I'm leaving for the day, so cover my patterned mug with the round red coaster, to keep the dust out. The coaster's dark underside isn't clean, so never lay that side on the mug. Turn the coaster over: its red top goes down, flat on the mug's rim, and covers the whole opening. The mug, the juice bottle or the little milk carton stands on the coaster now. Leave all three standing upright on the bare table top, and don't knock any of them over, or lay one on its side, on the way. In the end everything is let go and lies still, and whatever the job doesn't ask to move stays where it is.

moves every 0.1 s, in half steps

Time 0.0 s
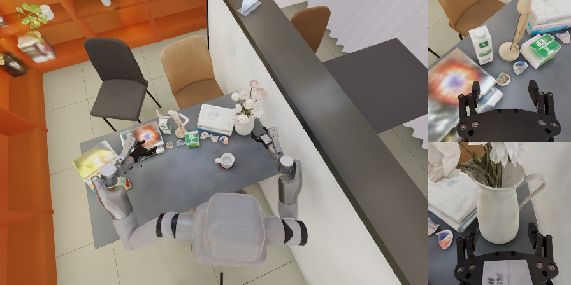C570 R560733354465535587593499537071e594750229 L412725330536557574590500456070e405729217

L504502502e500500502
L515506508500502498500e501504506
L533514514498506498500e503506512
L550520522498510496500e504510519
L567526528498512496500e505512525
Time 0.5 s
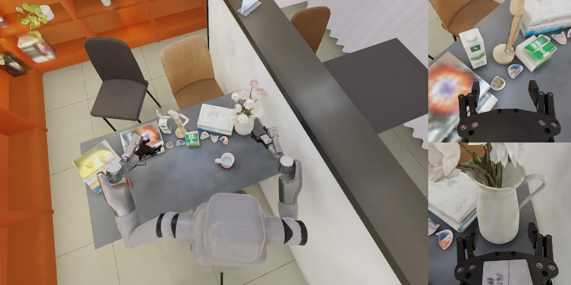C570 R560733354465535587593499537071e594750229 L419729333540557572588498453070e405731220

L583528530498514496500e507516529
L599530530499516494500e508516533
L611530529497520494500e508516539
L622532524496522496500e509516545
L630528521498522498500e511516548
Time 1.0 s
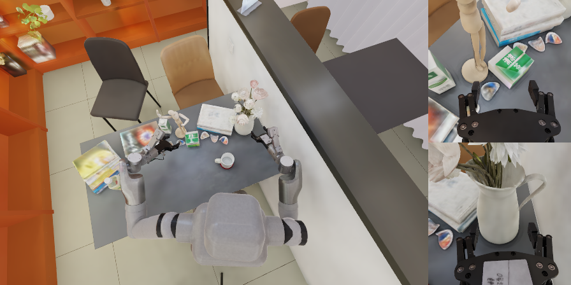C570 R560733354465535587593499537071e594750229 L445737341552557564580494440070e407734229

L641528514498524498500e511514548
L644526505498526498500e510510552
L644524495498528500500e510508552
L643522486500528502500e512506552
L637520480502526504500e512504552
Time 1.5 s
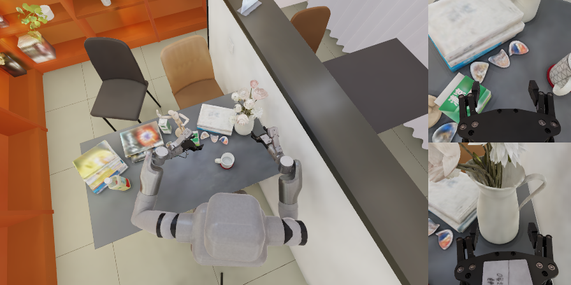C570 R560733354465535587593499537071e594750229 L479744341564558551566494425070e410736240

L630520471499526506500e512502550
L619518464499526506500e510500550
L607516460501524506500e509498543
L593518459503522506500e510496537
L579518459501520506500e508496533
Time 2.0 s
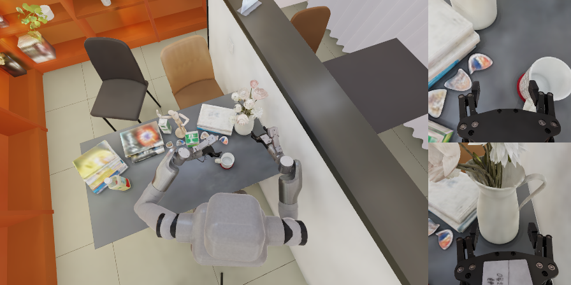C570 R560733354465535587593499537071e594750229 L505749332568562538550498413070e412736251

L565516463501518506500e506496531
L550512470501514506500e505496525
L537508476502510504500e504496519
L522504484502506502500e503498510
L511500493e502500504
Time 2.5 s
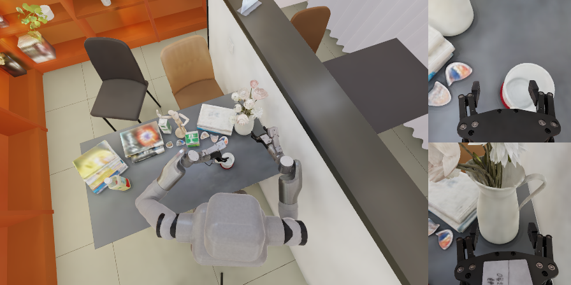C570 R560733354465535587593499537071e594750229 L514752326569565532542500409070e413735256

L504498498
hold
hold
hold
L506510501500500500462
L508522503500500500462
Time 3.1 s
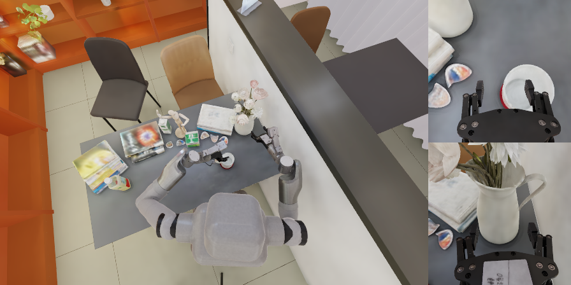C570 R560733354465535587593499537071e594750229 L515753326569565532542501409050e413736256

L508530503498500500473
L506534501498500500491
L508532501
L506528501e494494501
L502516500498500500468e492492503
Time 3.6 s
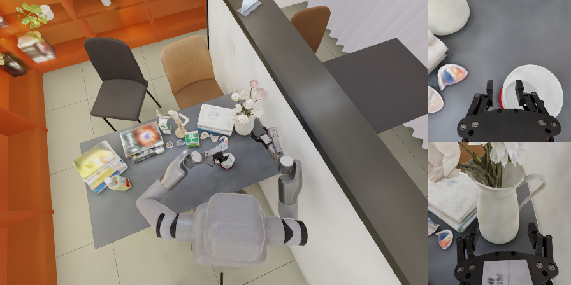C570 R560733354465535587593499537071e594750229 L517759326570564532542500409032e414736255

L496508500500500502468
L498502500500500500480
L498502500500500500494
L498502502500500500494
L498502502500500500494
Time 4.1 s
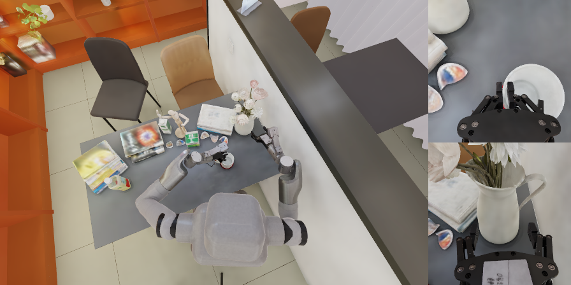C570 R560733354465535587593499537071e594750229 L517760326570564532542500409007e413735255

L494490501
L488480503
L459462507500496500494
L434448512502494498494
L418446517504490500493
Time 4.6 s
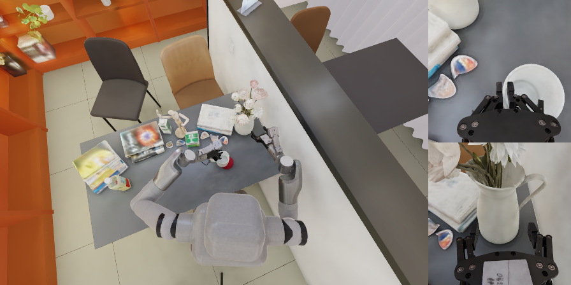C570 R560733354465535587593499537071e594750229 L510754327569565533544499410007e409732254

L418448513502490500493e444446477
L453468507e463462490
L481488508
L502496500
L502496498
L502496500
L502496500
L502496500
hold
L490502501
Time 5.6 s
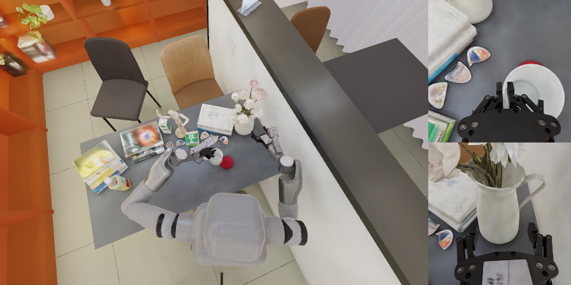C570 R560733354465535587593499537071e594750229 L499748329567564536547500412007e401725251

L478508499
L470516500500498502493
L470518500498496502493
L470516499
L474514499e480474484
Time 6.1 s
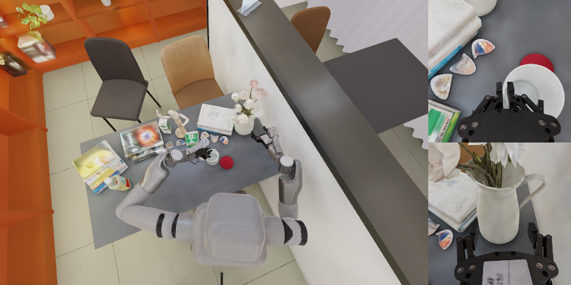C570 R560733354465535587593499537071e594750229 L493750329567564537548500412007e397722246

L474514501500496500493e480472486
L472518501
L470520499
L470518499
L468516500498496502493
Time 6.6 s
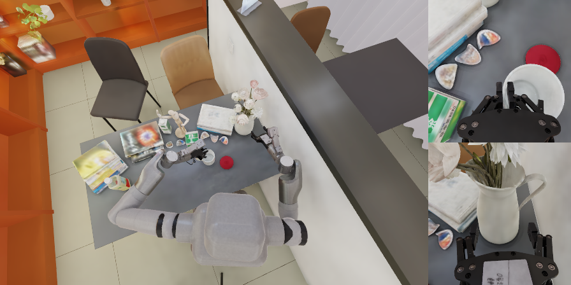C570 R560733354465535587593499537071e594750229 L487753329567564539550501413007e393716242

L474514499
L474514501
L472514501
L468516500498496500493
L470518499
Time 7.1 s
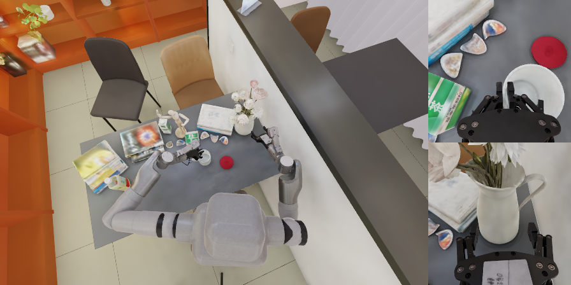C570 R560733354465535587593499537071e594750229 L481756330566564540551500414007e391712239

L470518499
L474514499498498502493
L484522500
L494528499
L498522498500498500531
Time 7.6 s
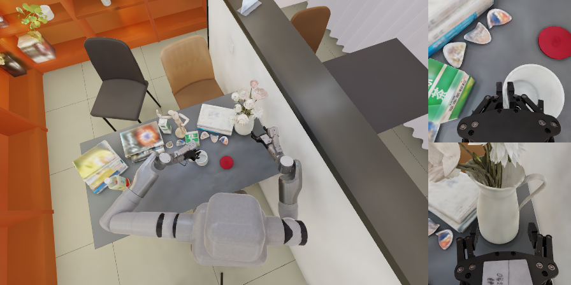C570 R560733354465535587593499537071e594750229 L476760330565564540552501415009e390710237

L500510498500498500531
L500506498498500500525
L500506498498500500508
L498506500
L498506498
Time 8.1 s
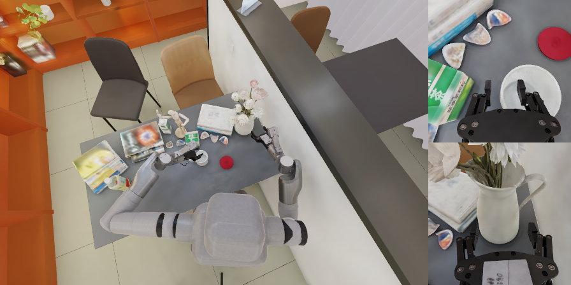C570 R560733354465535587593499537071e594750229 L477760330565564540552500415037e390710237

L498506498
L498504498
L500474500
L500446500
L530434501509494491500
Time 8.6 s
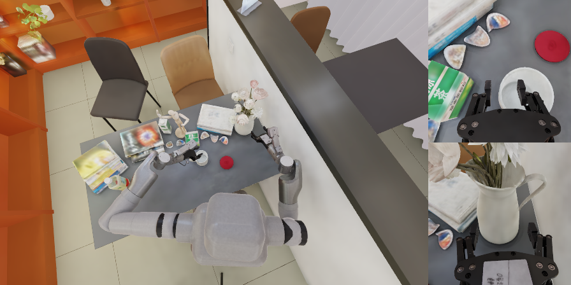C570 R560733354465535587593499537071e594750229 L477754330565563542554500416037e390710237

L560442503514488484500
L579452493513488477500
L579450495515488476500
L549470492508494485500
L521490492503500494500
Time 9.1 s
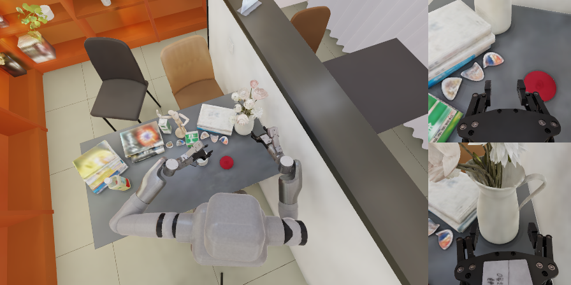C570 R560733354465535587593499537071e594750229 L492744330569549553561500421037e395719234

hold
hold
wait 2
L510506499500498500500
L521512496500494500500
L527514495
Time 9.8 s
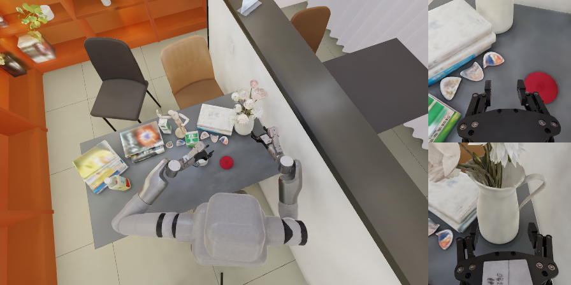C570 R560733354465535587593499537071e594750229 L494746329567549555563500422037e397722234

L529512495500496498500
L527514497500494500500
L529514493500496500500
L529512495500496498500
L523510497
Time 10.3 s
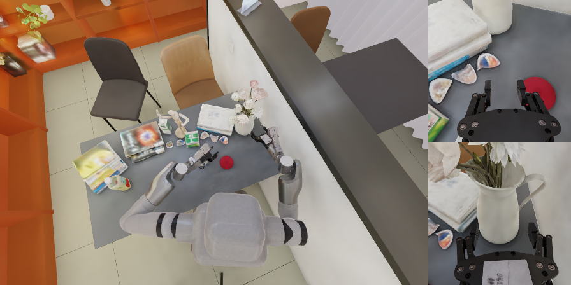C570 R560733354465535587593499537071e594750229 L500750329565549558567500425037e402729234

L523512497500496500500
L525514497500494500500
L529514493500494498500
L529514495500496500500
L529514495498496500500
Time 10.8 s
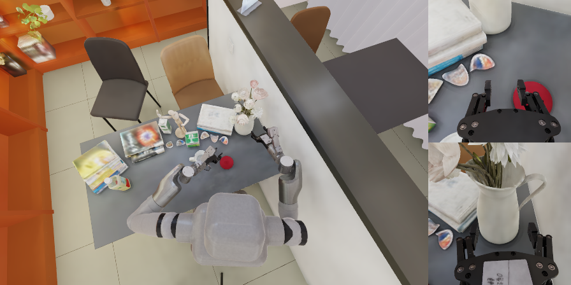C570 R560733354465535587593499537071e594750229 L506754328562549562570500429037e407735234

L527514497500494500500
L527516497
L523514495498496500500
L518516500
L520518500500496500500
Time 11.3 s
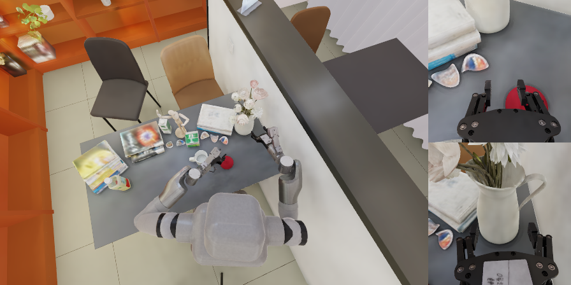C570 R560733354465535587593499537071e594750229 L511757327560549564573500432037e412739234

L520522502
L522522501498496498500
L520524504500494500500
L518520502
L518520500498498500500
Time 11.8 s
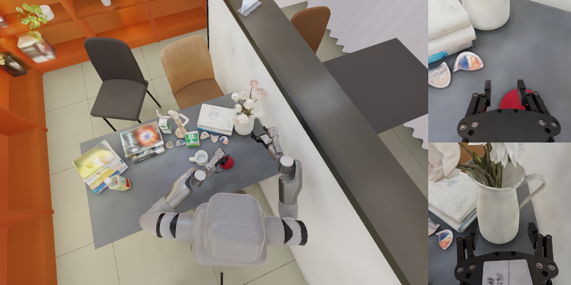C570 R560733354465535587593499537071e594750229 L516763328557549566576500435037e418743234

L518520504498496500500
L520520502500496500500
L520520502500496500500
L516518502
L516516502500496500500
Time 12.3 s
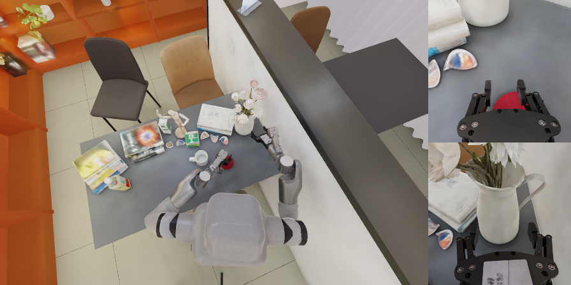C570 R560733354465535587593499537071e594750229 L520768328554550568578500438037e423746234

L512514503
L512512499
L508512501
L510510503500498500500
L510510503
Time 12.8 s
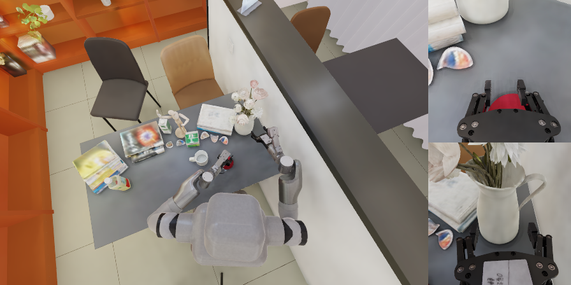C570 R560733354465535587593499537071e594750229 L523771328553550569579500439037e426747234

L510508503500498500500
L506508503
L506506503
L506506503500498500500
L506506503
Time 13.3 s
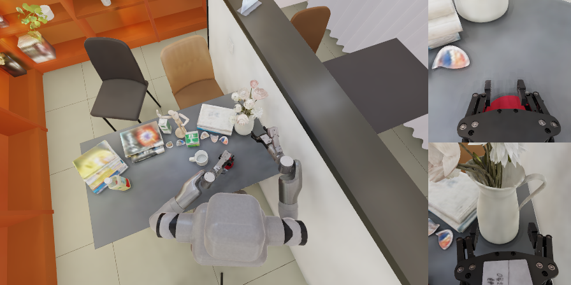C570 R560733354465535587593499537071e594750229 L524773328552550569580500440037e428748234

L506506501
L504506500500498502500
L506506503
L508506501
L506508503
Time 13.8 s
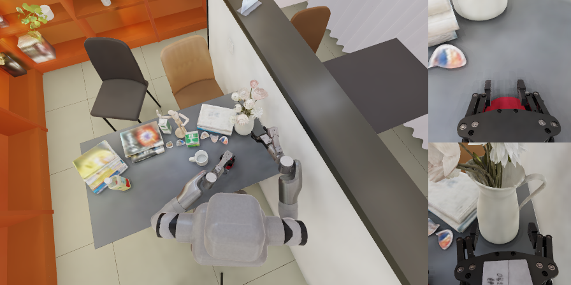C570 R560733354465535587593499537071e594750229 L526775328551551570581500441037e430749234

L504506502500498500500
L504506502
L506504501
L504504500
hold
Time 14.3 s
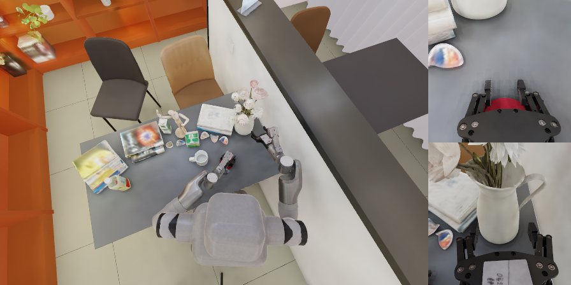C570 R560733354465535587593499537071e594750229 L527776329551551570581500441037e431749234

hold
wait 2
L500502502
L500506502
L500508500
L500508500
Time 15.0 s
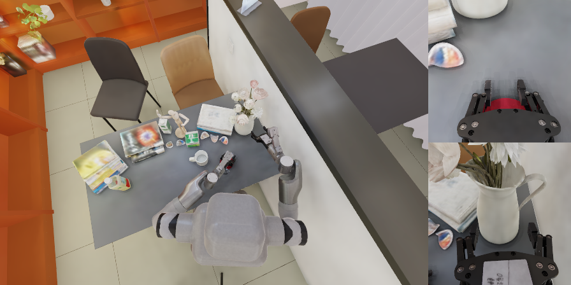C570 R560733354465535587593499537071e594750229 L527777329550550570581500442037e431749234

L500508500
L498510498
L498510498
L498510498
L498510498
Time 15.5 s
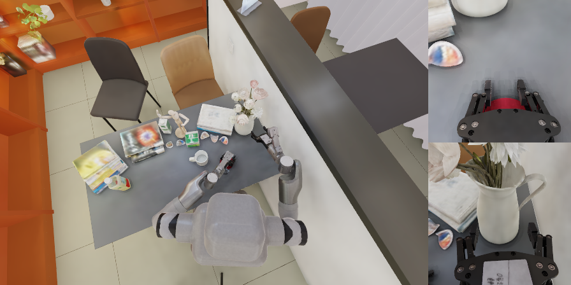C570 R560733354465535587593499537071e594750229 L527778329551550570581500442037e431749234

L498512498
L498512498
L498512498
L498514496
L498518496
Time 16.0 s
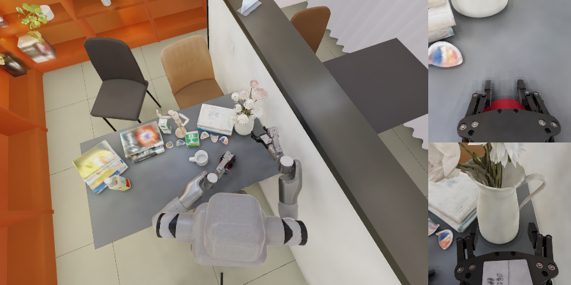C570 R560733354465535587593499537071e594750229 L527779330551549571581500442037e431749234

L500500500500500500500
hold
hold
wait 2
L496508496
L491512489498500502500
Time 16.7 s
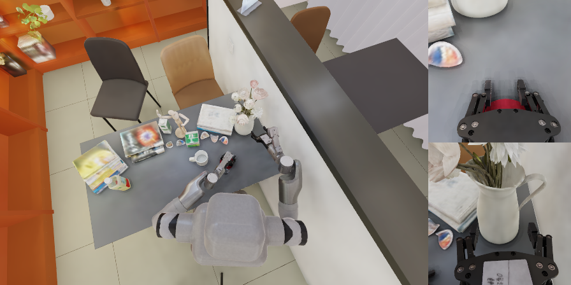C570 R560733354465535587593499537071e594750229 L527779329551549571581500442037e430749233

L486512480
L481510474
L477510471
L477510471
L477510471
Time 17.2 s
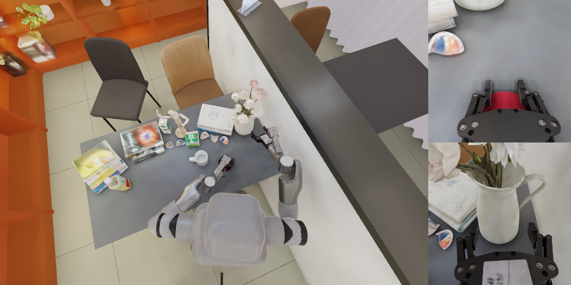C570 R560733354465535587593499537071e594750229 L523778324551549571581500442037e426747229

L477510471
L477512471
L481512474
L481512474
L479512471
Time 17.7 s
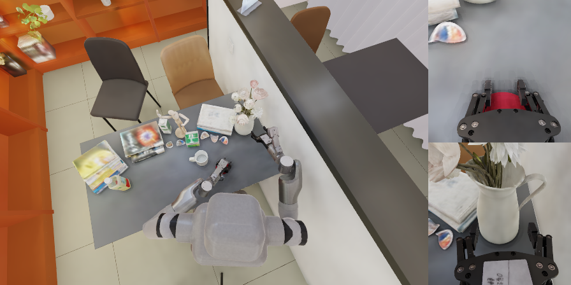C570 R560733354465535587593499537071e594750229 L519778319551548571581500442037e421744225

L477512469
L477512469
L477512469
L477512469
L477514469
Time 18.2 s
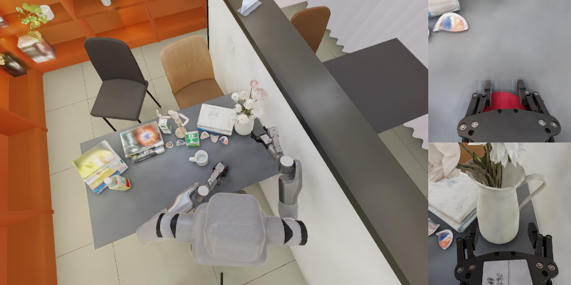C570 R560733354465535587593499537071e594750229 L515778313551548571581500442037e416740220

L481514472
L479514471
L477514469
L478514467
L478516467
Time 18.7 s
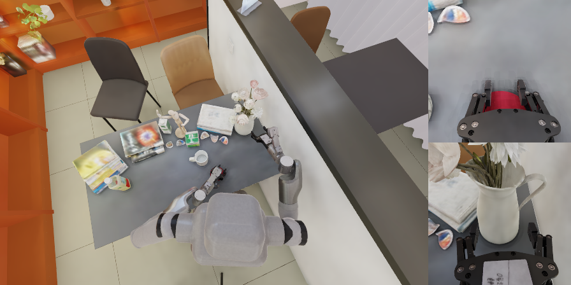C570 R560733354465535587593499537071e594750229 L511778307551548571581500442037e411735217

L478516467
L476518465
L476518465
L479518469496500504500
L480518467496500504500
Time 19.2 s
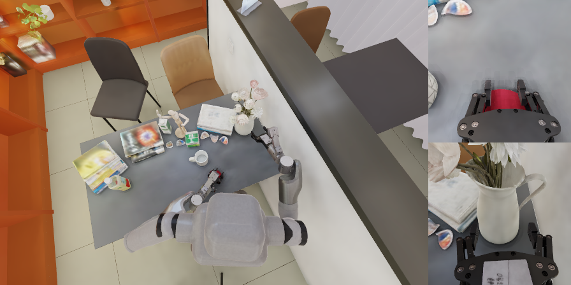C570 R560733354465535587593499537071e594750229 L507777302551547572582500442037e406730214

L478518465496502504500
L478518463496502504500
L476520465496500504500
L476520463496500504500
L476520463493502505500
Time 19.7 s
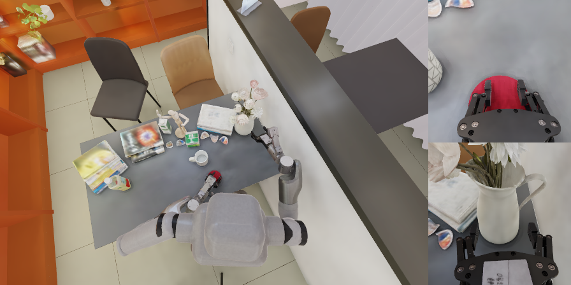C570 R560733354465535587593499537071e594750229 L503777296551547572582500442037e402723212

L476520463493502505500
L480520467496502504500
L480520465496502504500
L478520463496500504500
L476520463495500505500
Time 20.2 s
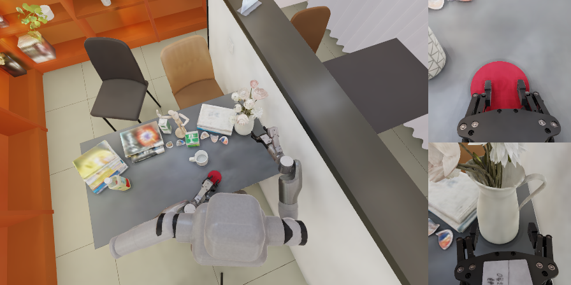C570 R560733354465535587593499537071e594750229 L499777291551547572582500442037e398717212

L476520461493502505500
L476520461494502503500
L476520461496502504500
L476520461495502505500
L478520465493502505500
